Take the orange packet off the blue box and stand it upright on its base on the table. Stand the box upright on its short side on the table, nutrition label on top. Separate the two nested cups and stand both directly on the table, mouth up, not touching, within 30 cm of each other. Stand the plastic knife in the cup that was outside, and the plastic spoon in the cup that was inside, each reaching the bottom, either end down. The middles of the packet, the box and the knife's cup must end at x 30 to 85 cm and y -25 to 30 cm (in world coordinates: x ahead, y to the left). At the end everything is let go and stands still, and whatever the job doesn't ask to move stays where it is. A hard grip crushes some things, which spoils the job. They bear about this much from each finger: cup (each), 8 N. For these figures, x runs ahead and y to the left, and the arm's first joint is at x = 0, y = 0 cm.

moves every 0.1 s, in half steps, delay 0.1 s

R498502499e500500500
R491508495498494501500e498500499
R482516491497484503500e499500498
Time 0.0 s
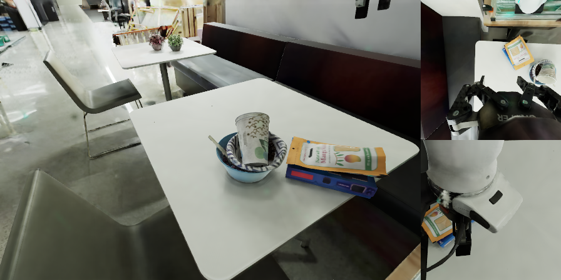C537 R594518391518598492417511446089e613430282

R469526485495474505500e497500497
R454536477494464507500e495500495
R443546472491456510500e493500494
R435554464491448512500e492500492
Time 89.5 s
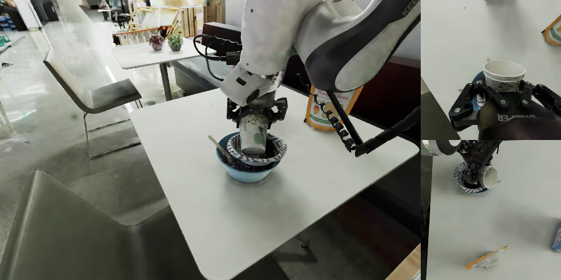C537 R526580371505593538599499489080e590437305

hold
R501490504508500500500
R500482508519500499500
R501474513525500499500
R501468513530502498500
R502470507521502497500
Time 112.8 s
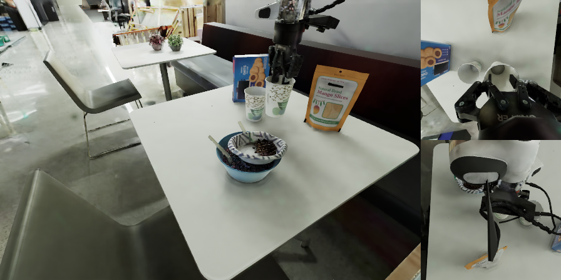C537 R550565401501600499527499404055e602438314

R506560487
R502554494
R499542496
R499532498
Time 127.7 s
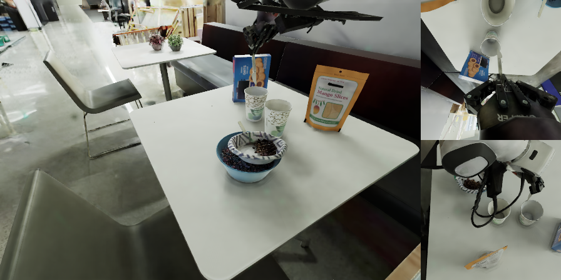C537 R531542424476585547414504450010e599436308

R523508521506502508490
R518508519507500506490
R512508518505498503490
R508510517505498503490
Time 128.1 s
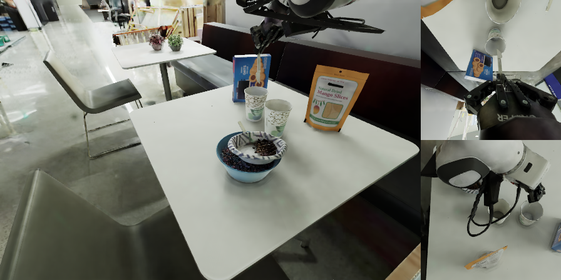C537 R536542427474582551411501454010e600436308

R507512519505498503490
R507512519505498503490
R504514518
R498512514
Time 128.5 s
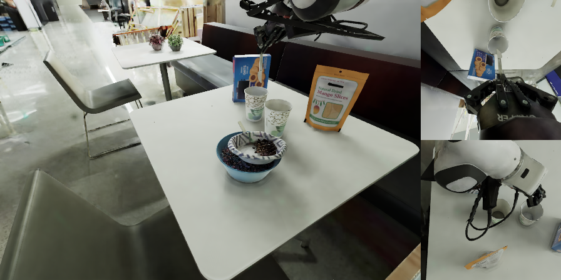C537 R538542429473580553411500455010e600436309

R493510511
R492510508501494498490
R492510508501494498490
R492510508501494498490
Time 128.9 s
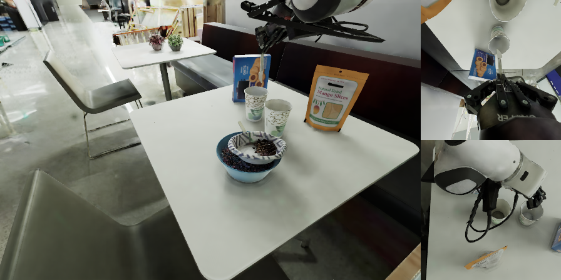C537 R539543429473580554411500455010e600436309

R492508508
R491504510
R493502511
R495498509
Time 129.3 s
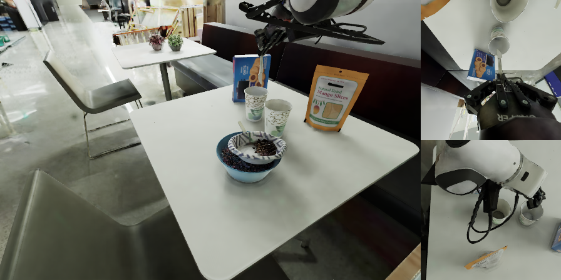C537 R538544429473580553412501453010e600437310

R496498507
R499498504
hold
hold
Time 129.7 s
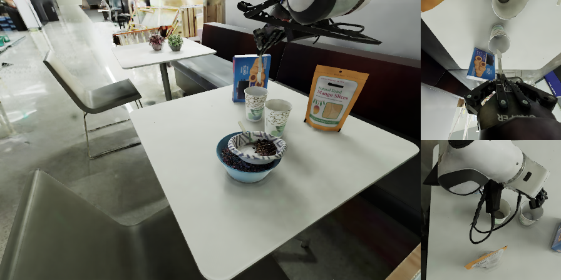C537 R537544430472580553412501453010e600437311

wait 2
R503528490
R503556482
R503584482
R502602484
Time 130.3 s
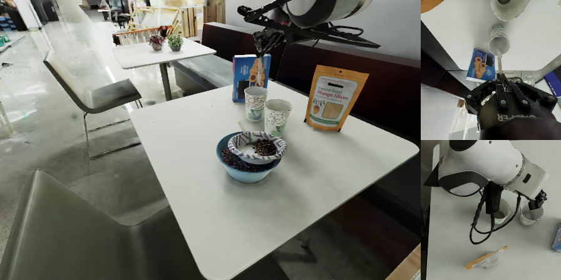C537 R538549429472580553412500453010e598439314

R499582487
R498576491
R500566494
R499560496
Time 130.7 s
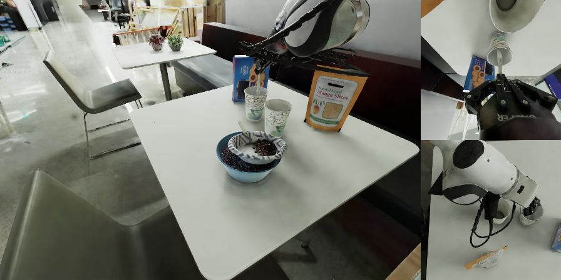C537 R538561428472581552412501453010e595443320

R499542496
R499536498
R496530499
R496528501
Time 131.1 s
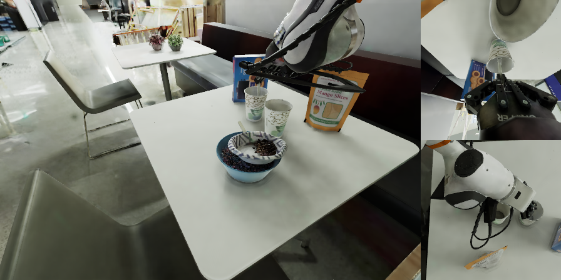C537 R538568428472581552412501453010e592446323

R496524501
R495522503
R497520503
R497518503
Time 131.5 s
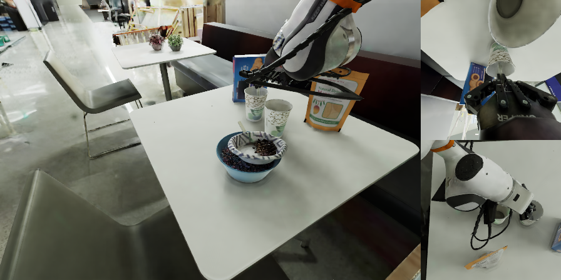C537 R538572427472581552412501452010e591447326

R497518503
R497516503
R497512503
R498506501
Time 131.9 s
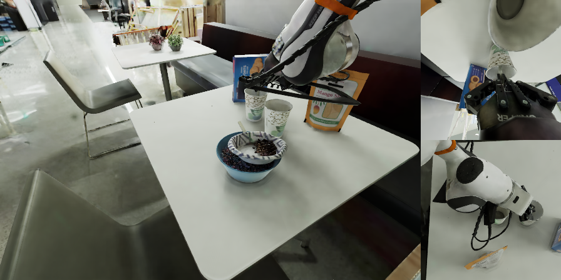C537 R538575428472581552412500453010e590449327

hold
hold
R498498501
R498498501
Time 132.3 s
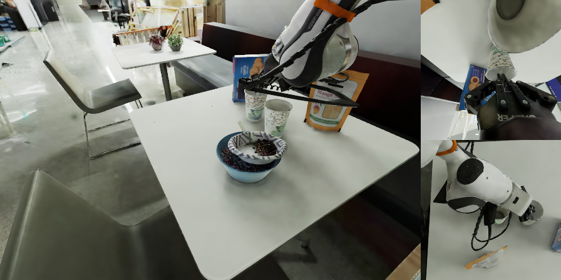C537 R538575428472580552412500453010e590450328

hold
hold
hold
hold
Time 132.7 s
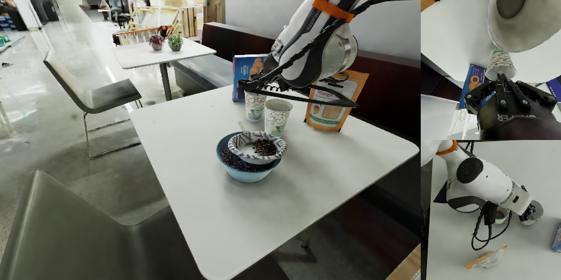C537 R538575428472580553412501453010e589450327

hold
hold
R500500500499500502516
R500500500499500502516
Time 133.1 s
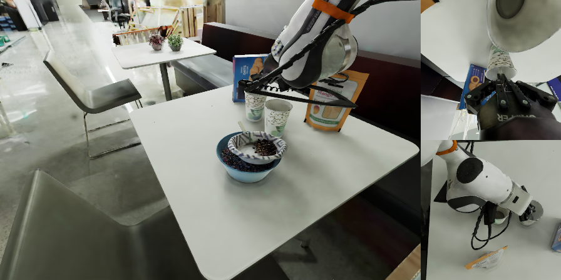C537 R538575428473580553412501453010e589450327

R500500500500500500516
R500500500500498500508
hold
hold
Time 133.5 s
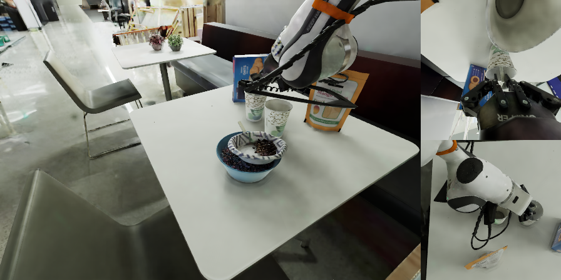C537 R538575428473580553411500454026e589450327

hold
hold
hold
hold
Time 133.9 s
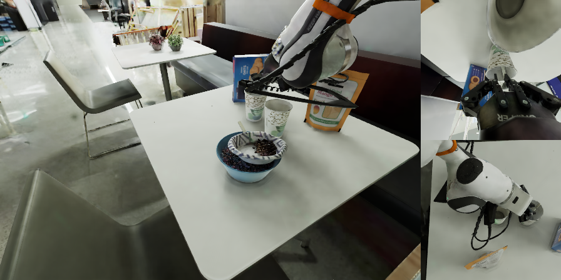C537 R538575428472580553412500453026e589450328

hold
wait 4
R504474493
R506450487
R510428480
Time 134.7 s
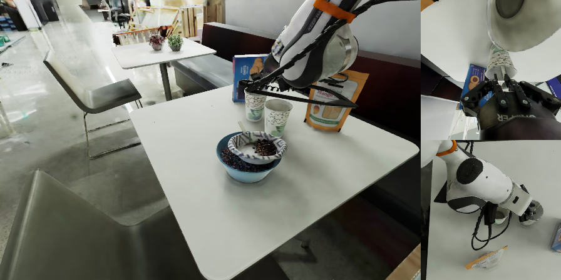C537 R537574428472580553412500453026e590449327

R514412471
R513426445484502491506
R508442424473502486506
R497462404462502481505
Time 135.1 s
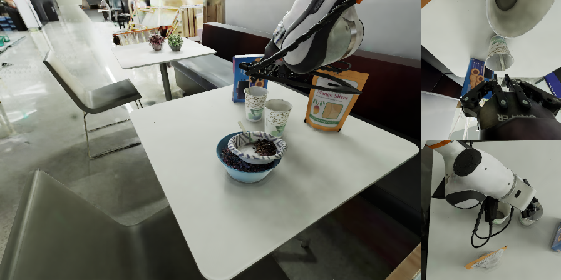C537 R537564427472581552412500453032e593444321

R486478393456504480500
R477494386450506478500
R468504388450508478500
R460512394450508478500
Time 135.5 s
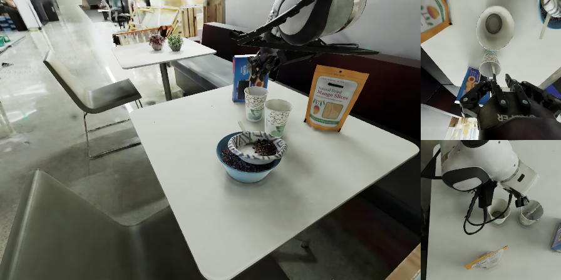C537 R534563413482593533412500452032e594439313

R457520399452510479500
R465518424463508484500
R464526428464508486500
R463536430464508486500
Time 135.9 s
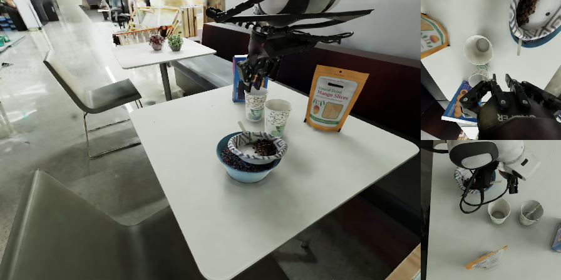C537 R528565402492599515411500454032e591439311

R461540431464508486500
R459538437468508487500
R463534444474508489500
R469528452477508492500
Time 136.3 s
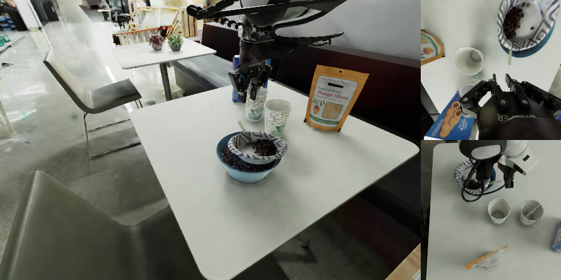C537 R524571394499600502411500455032e588441314

R475522456479508492500
R479516461481508493500
R481512464483506493500
R482510466485506496500
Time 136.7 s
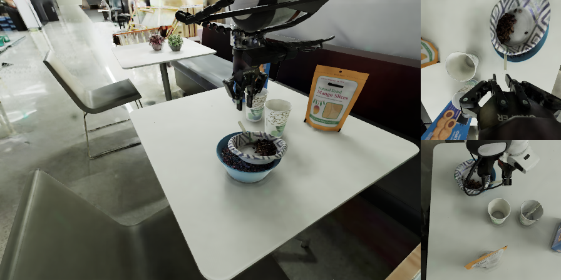C537 R522575390502600496410501456032e585444317

R482510466486506496500
R482508466486506496500
R484508467487506494500
R486504469488506497500
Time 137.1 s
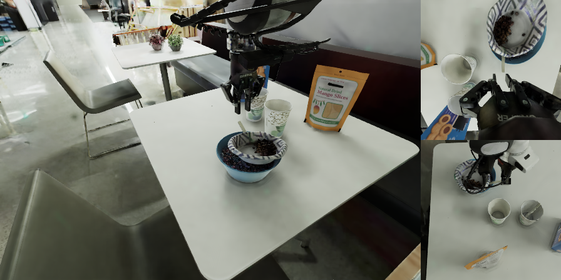C537 R521576389504600494410500456032e584445318

R488500474490506497500
R492498477490506497500
R494496478490506497500
R494496478490506497500
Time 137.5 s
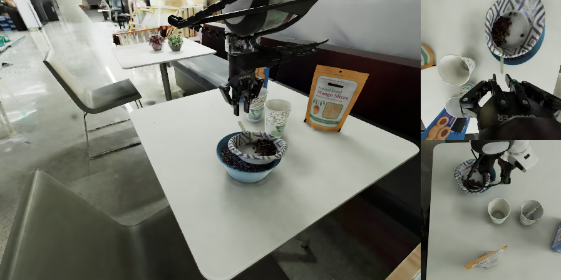C537 R520577388504600493410501457032e583445318

R494496478492504498500
R493496481494504498500
R495498488
R499498496
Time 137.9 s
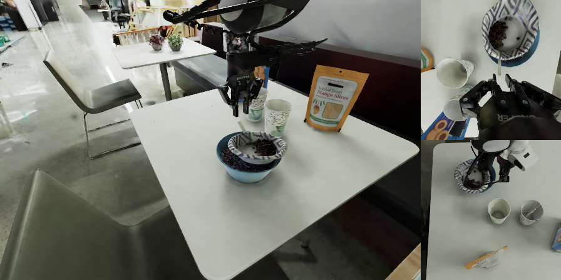C537 R519577385505599489409500458032e583445318

R504498501
R505500503
R503500503
hold
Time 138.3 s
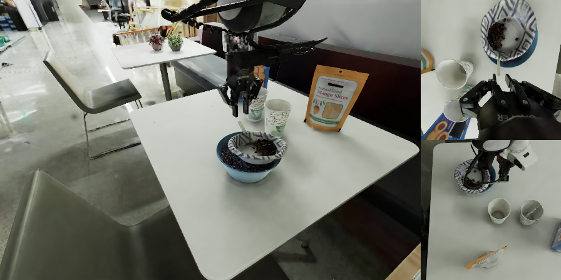C537 R519576385505599489409500459032e583446318

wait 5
R503516497
R504528493
R505538491
R502540492
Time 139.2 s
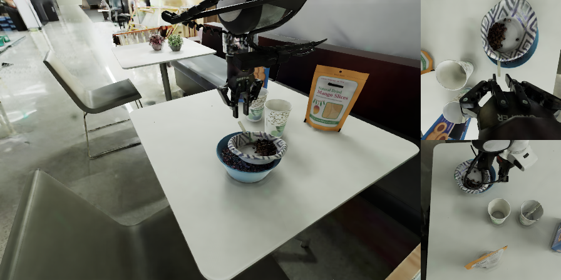C537 R519578385505599488409500459032e582446318

R501538496
R501534498
R500530500
R502526501
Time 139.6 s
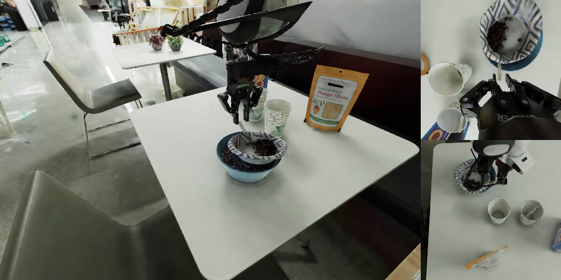C537 R520583384506599487409500459032e581448320

R502524499
R502524499
R502518499
R500514500
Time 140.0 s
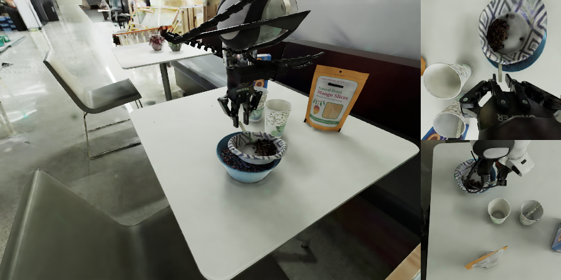C537 R520585383506599487409500459032e580449321

R500508500
R500506500
R502506501
R502506501
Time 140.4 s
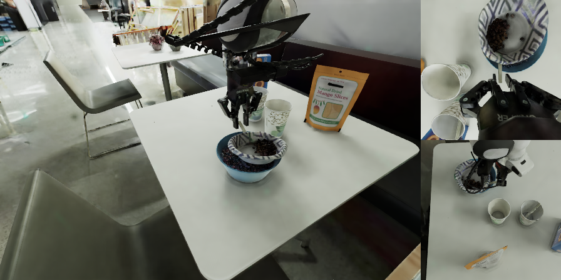C537 R519586384506599487409500459032e580449321

R502506499504498501468
R504502499502498501468
R504498499502498501471
R504496501502498501480
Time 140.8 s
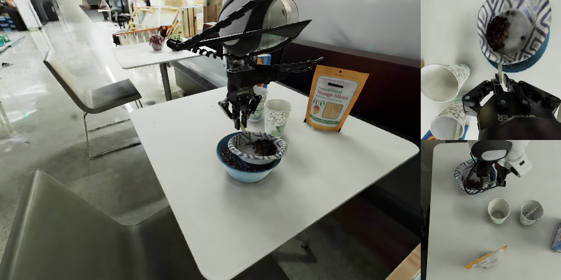C537 R519587383505599488409499459016e580449321

R504496501502498501489
R504496501500498500491
R504496501501498498491
R504496501501500498491
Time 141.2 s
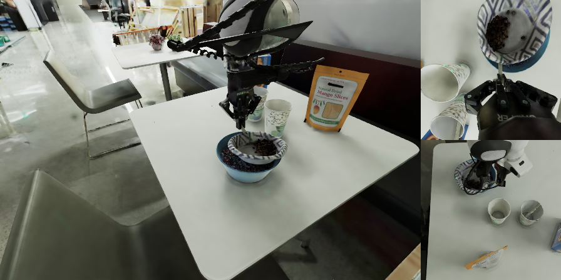C537 R519587383504599489409499459010e580449321

R502496501
hold
hold
hold
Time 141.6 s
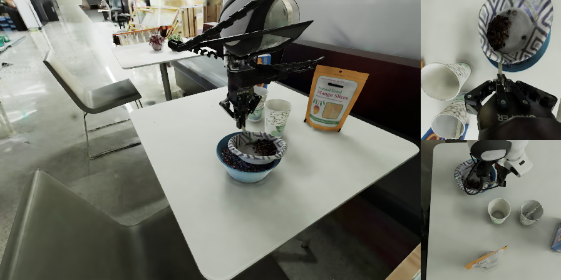C537 R520587384505599489409500458010e580449321

hold
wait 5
R494494513
R486488527
R479480546
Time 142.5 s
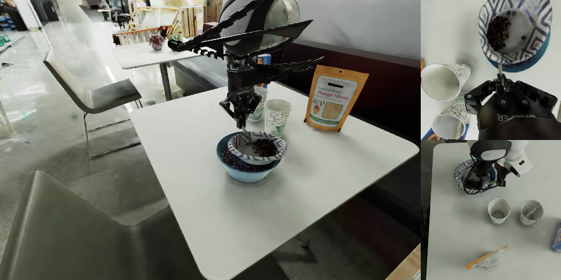C537 R520586384505599489409500459010e580449321

R471478561
R463478575
R456482586
R452486593
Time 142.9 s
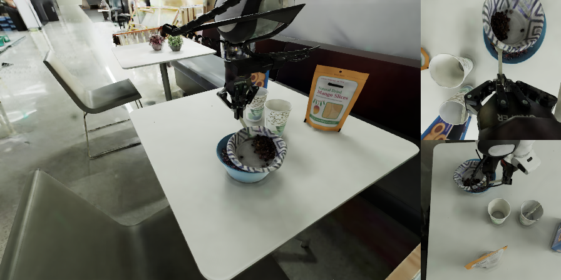C537 R517580391505599490408501460010e580450322

R449490596
R449492598
R449492598498494501491
R452486593497494503491
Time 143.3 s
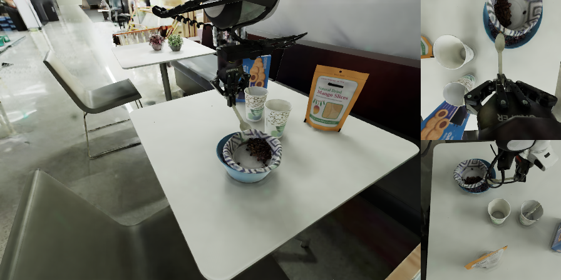C537 R513575401506599490408501461010e577454326

R454478585497494503491
R466456565497494503491
R477438548499494502491
R497430532510500501491
